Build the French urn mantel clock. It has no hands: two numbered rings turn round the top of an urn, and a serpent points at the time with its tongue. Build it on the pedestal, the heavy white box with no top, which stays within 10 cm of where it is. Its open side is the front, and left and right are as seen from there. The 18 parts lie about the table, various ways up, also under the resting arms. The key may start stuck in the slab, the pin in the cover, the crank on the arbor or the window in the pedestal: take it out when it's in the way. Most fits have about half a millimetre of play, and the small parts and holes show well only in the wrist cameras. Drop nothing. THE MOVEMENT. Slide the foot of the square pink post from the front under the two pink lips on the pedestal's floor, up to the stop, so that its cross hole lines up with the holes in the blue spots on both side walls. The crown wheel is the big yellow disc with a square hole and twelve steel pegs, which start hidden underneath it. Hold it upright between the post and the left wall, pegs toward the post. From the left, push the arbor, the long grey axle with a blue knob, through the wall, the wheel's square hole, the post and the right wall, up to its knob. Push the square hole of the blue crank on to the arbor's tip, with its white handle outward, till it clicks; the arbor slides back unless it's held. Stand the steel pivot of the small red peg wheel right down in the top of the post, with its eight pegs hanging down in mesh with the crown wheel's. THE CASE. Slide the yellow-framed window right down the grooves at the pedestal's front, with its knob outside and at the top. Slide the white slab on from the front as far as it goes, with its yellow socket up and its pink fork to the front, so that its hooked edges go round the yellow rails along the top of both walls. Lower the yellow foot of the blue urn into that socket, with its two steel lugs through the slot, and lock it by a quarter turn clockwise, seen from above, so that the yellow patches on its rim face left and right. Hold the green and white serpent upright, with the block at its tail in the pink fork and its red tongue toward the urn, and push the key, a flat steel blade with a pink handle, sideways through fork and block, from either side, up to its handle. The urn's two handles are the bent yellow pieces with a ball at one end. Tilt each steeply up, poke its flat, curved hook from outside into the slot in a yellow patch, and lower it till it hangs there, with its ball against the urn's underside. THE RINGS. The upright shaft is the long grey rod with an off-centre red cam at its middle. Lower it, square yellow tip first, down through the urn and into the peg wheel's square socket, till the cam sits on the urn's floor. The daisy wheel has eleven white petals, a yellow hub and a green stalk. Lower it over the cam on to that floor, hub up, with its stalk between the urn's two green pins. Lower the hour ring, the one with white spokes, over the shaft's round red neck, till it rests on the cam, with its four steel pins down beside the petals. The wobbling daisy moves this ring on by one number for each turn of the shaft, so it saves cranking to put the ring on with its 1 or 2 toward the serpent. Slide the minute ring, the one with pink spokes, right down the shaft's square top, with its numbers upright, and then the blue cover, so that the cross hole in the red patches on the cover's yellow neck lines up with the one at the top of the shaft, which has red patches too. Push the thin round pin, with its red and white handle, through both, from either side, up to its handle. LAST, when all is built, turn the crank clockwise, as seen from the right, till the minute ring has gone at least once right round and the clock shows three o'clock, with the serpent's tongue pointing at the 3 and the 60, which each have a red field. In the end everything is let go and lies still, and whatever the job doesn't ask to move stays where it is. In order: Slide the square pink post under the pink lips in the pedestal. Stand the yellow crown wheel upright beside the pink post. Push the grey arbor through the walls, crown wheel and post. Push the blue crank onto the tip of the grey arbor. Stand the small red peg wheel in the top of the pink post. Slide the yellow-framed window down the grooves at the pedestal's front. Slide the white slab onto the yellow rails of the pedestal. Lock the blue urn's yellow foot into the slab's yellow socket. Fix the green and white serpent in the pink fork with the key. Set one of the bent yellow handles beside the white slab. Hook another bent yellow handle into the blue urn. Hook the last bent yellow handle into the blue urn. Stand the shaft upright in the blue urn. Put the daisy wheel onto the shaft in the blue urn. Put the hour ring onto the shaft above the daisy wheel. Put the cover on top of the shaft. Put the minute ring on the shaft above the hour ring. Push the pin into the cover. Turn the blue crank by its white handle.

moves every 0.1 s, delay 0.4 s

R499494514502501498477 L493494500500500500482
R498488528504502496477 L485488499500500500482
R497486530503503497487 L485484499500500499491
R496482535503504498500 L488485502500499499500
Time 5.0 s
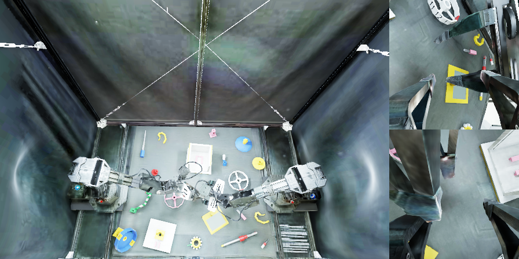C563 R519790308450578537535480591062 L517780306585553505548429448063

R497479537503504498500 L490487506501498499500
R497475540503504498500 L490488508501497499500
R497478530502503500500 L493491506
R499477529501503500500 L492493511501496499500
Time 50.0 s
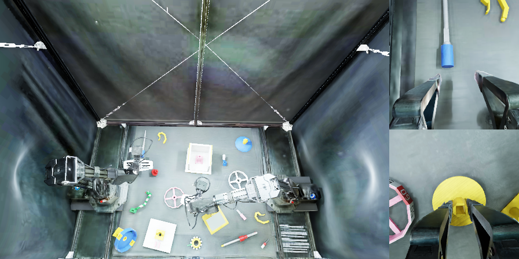C563 R512808298512596524595496469018 L435800358500574568600499501046

R498493499
R499496500
R499498500
hold
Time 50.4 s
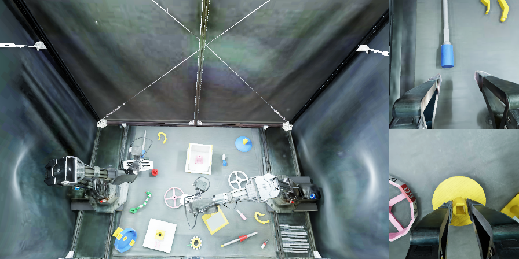C563 R511807298511597524595497469018 L435800358500574568600499501046

hold
hold
hold
hold
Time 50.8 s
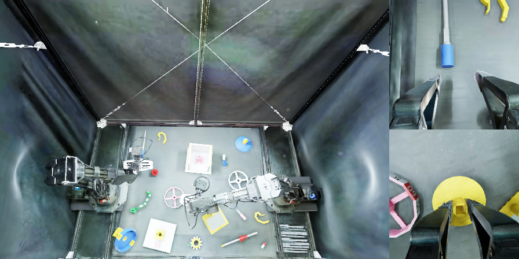C563 R511806298510597524595498469018 L435800358500574568600499501046

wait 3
R500502500
R500504500
R501507500
R502509501
R503511500
R504513501
R505512501
R505512501
R506512502500500497490
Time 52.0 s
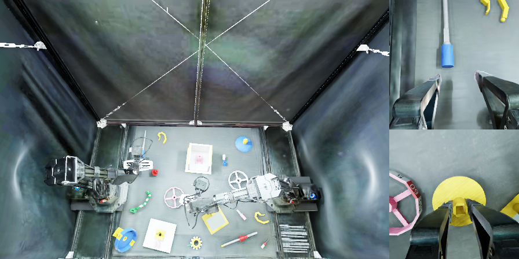C563 R510806297508597523595499469018 L435800358500574568600499501046

R506511501501500497490
R506511502501500497490
R506511502501500497490
R505509501
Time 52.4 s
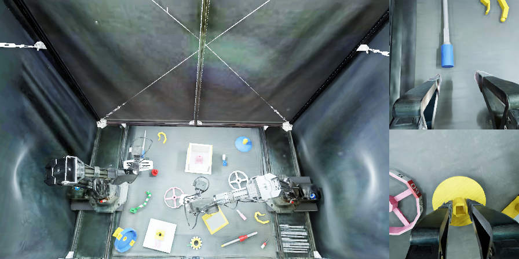C563 R509806297507597523595500469018 L435800358500574568600499501046

R503506501
R501503500
hold
hold
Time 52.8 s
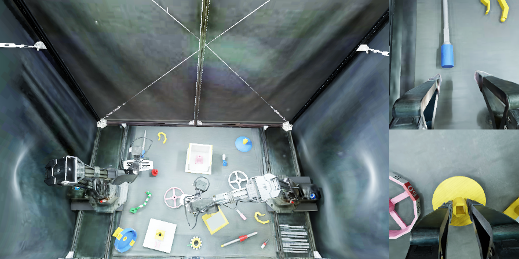C563 R510808298509597524595499470018 L435800358500574568600499501046

R500501500500500500516
R500501499500501500516
R500500500500500500512
R500499499
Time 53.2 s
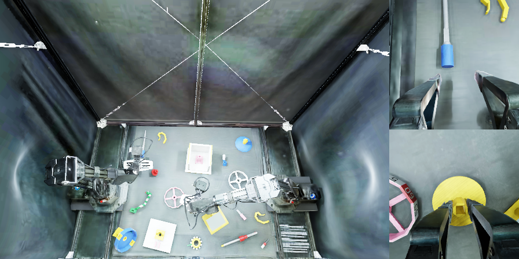C563 R511809298509597524595498470018 L435800358500574568600499501046

hold
hold
hold
R499491498
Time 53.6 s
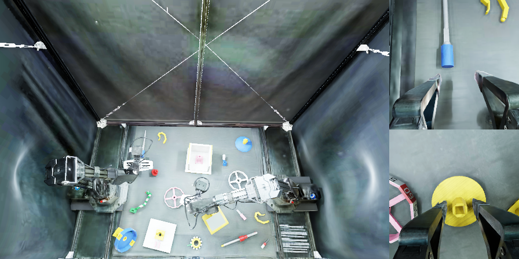C563 R511809298510597524595498469032 L435800358500574568600499501046

R498483496
R496470493
R494460490
R494466492
R495477495
R495486499
R495489500
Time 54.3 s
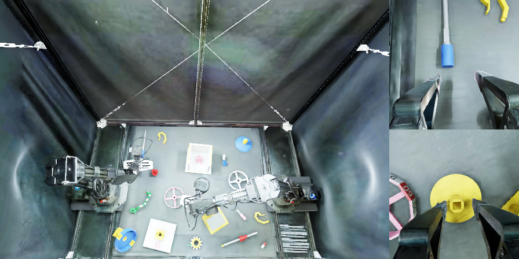C563 R511806297512596525595496469032 L435800358500574568600499501046

R496490500
R496489500
R497491499
R498495500
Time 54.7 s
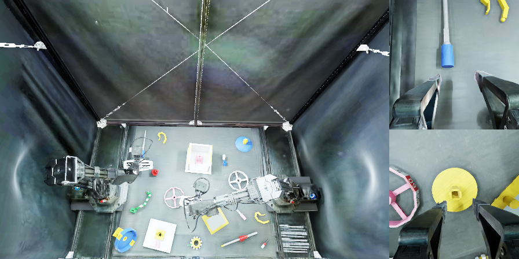C563 R511801295512596525595496469032 L435800358500574568600499501046

R499498500
hold
hold
hold
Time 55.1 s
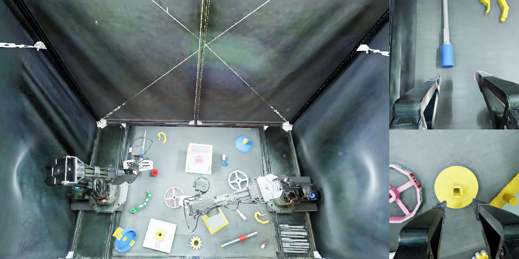C563 R510799295510597524595498470032 L435800358500574568600499501046

hold
R504485499498500502500 L514499496500506500495
R509472498497500504500 L529498492500510500495
R510472498497500504500 L531497492500511500500
R514474499497500503500 L534497490500512500500
R517472500496500503500 L536497487500514500500
R518468499496500505500 L542496484500516500500
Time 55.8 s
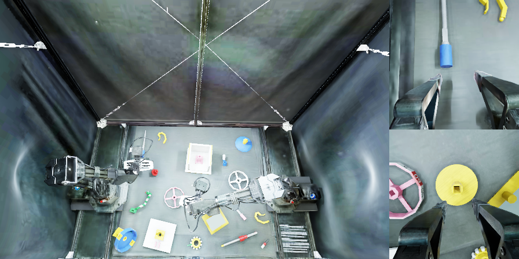C563 R510797294509597523595499470032 L436800358501574568600498500044

R513481501498501503500 L529497489500511500500
R515482501498500502500 L528497487500510500500
R519479500497500503500 L532497484500511500500
R522472500496500504500 L539497479501515500500
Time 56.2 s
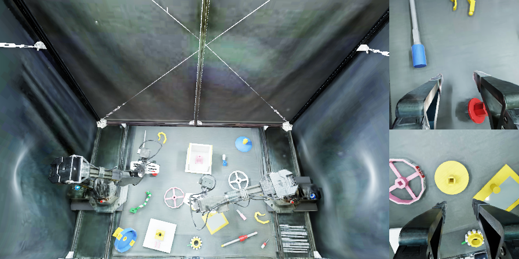C563 R514783293501598518595505470032 L449799354512574567599498484041

R515484501497500502500 L527498485500510499500
R517486501497500502500 L527497484500510499500
R522484501497500503500 L530497481501512500500
R525477501496500504500 L536497474501515500500
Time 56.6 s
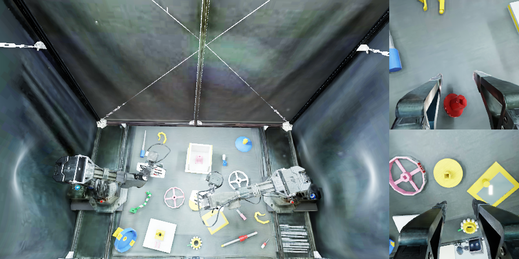C563 R519773293494599514595510470032 L459798349520574565596499471041

R518487501498500502500 L526497480500511499500
R519489501497500502500 L524497480500510499500
R524488501497499503500 L528497477500511499500
R528483501496499504500 L534497470501514499500
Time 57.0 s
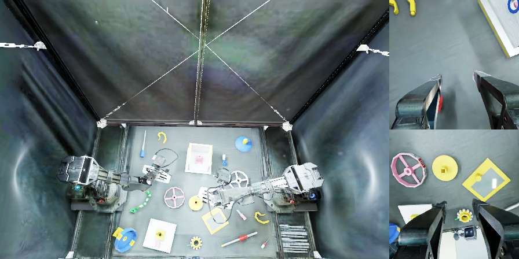C563 R525763293488599510594515470033 L469797343529573562591499459041

R518491501497500502500 L524496479501510499500
R519494502497500502500 L522496477500510499500
R525493502497499502500 L525496473500511499500
R531488501496499504500 L530496466501514498500
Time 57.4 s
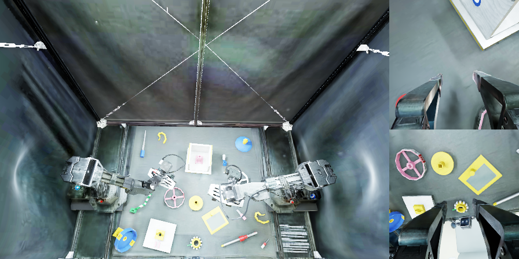C563 R532756293482598506594519470033 L476797337535573558586498450041

R520495501497499502500 L521497475500510499500
R521499501497499501500 L520497475500510499500
R525499501497499502500 L522496472500511499500
R531494501496499504500 L526496463501514498500
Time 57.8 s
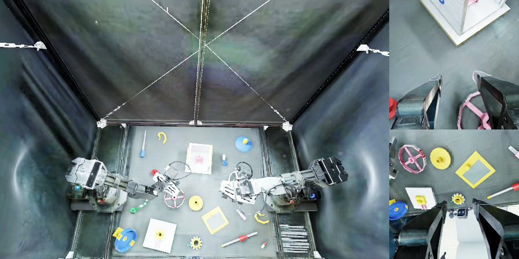C563 R542747293473596501592526470033 L486796327544572553578499437041

R520500500 L519496472500510498500
R521504500498499501500 L517496472500510498500
R526505500497498502500 L519496469501511499500
R530503500496498503500 L521496463501512498500
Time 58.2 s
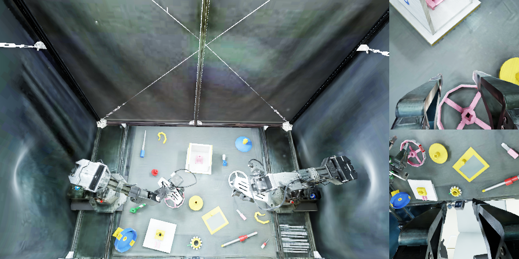C563 R550741294467594496591530470033 L492796320549572549571499430041

R519505500497499501500 L515496470500509498500
R507510499 L513495476500508498500
R498513499500500496500 L511495478500507499500
R495514500501500495500 L511496479500507499500
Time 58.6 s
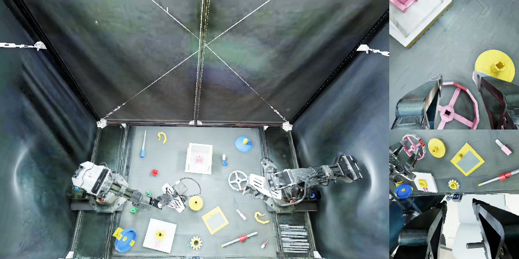C563 R562736294458590490588537470033 L499796308556571542561499420041

R494514499501500495500 L509495480499506498500
R494515499501499494500 L508496484499505498500
R493514499501500495500 L507495486500504498500
R495511499501500496500 L507496488500504499500
